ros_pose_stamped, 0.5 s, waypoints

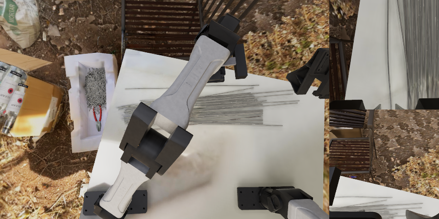R 337 -245 243, 76 2 -65, 3 -100 1, 73. L 397 -1 68, 3 -22 -98, -100 -4 -2, 24. Camera 175 129 642, 20 -6 -98, -1 -100 6
right_pose: {position: {x: 0.3375, y: -0.2446, z: 0.2430}, orientation: {x: -0.909, y: -0.016, z: -0.417, w: 0.001}}
right_gripper: {position: 0.0727}
left_pose: {position: {x: 0.3971, y: -0.0015, z: 0.0678}, orientation: {x: 0.715, y: -0.691, z: 0.086, w: 0.067}}
left_gripper: {position: 0.0243}

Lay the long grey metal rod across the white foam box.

right_pose: {position: {x: 0.3374, y: -0.2446, z: 0.2427}, orientation: {x: -0.909, y: -0.016, z: -0.417, w: 0.001}}
left_pose: {position: {x: 0.3946, y: -0.0113, z: 0.0540}, orientation: {x: 0.721, y: -0.687, z: 0.066, w: 0.062}}
left_gripper: {position: 0.0254}
